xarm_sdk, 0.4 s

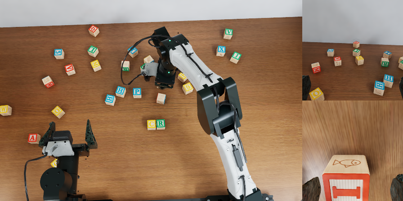R 457 -34 28, 2 14 -99, 98 -18 -1, 59. L 242 252 196, 100 2 -5, 2 -100 2, 101. Camera 24 20 910, 37 -1 -93, -4 -100 -1
right.set_servo_cartesian([456.8, -33.8, 27.5, -179.5, -7.8, 79.8])
right.set_gripper_position(501)
left.set_servo_cartesian([242.2, 252.3, 195.5, 159.3, -86.7, 21.7])
left.set_gripper_position(850)

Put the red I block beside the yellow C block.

right.set_servo_cartesian([453.0, -31.8, 21.5, -179.0, -7.2, 79.7])
right.set_gripper_position(508)
left.set_servo_cartesian([242.1, 252.3, 195.7, 159.1, -86.8, 21.9])
